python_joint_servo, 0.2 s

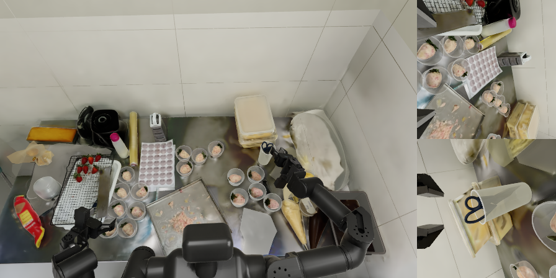R joints -111 -81 122 -108 66 -2 19, 579 -372 235, 89 13 -43, 0 96 29, 43. L joints 34 26 76 -152 25 71 -68, 253 438 257, 76 -30 -57, -37 -93 0, 107. Camera -84 -7 1345, 55 -1 -83, -1 -100 0
right.servo_j([-1.934, -1.411, 2.138, -1.890, 1.149, -0.027, 0.339])
right.gripper.move(0.043)
left.servo_j([0.586, 0.450, 1.322, -2.650, 0.441, 1.241, -1.190])
left.gripper.move(0.107)

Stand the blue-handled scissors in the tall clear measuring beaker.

finish()
